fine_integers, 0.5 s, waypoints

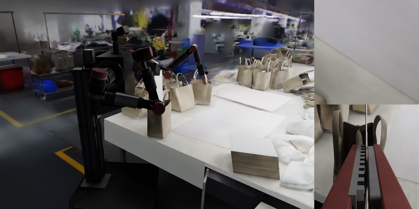R 226 -9 486, 21 81 -55, 97 -22 5, 2. L 595 468 339, 32 -2 -95, -2 -100 2, 70. Camera 397 -1435 821, -9 93 -34, 99 10 0
22578,-940,48579,-18301,-14959,-10276,159,59513,46753,33875,30800,-271,5036,7000

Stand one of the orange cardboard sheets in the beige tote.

25227,10613,48430,-19125,-15866,-9553,0,59485,46730,33862,30796,-260,5028,7000
